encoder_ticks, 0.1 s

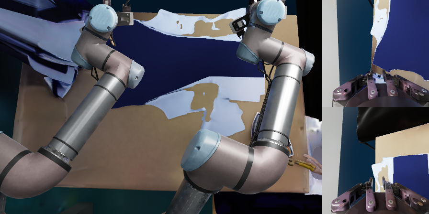R joints 67 -46 62 -131 -85 -111, 867 -498 180, 42 -8 -90, -91 -2 -42, 35. L joints 59 -45 59 -123 -73 -120, 841 38 181, 42 10 -90, -90 -2 -43, 34. Camera 322 -143 1250, 17 -1 -99, 0 -100 2
2812,1525,2756,553,1078,786,35,2714,1534,2718,651,1220,678,34

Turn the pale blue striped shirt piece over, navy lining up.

done
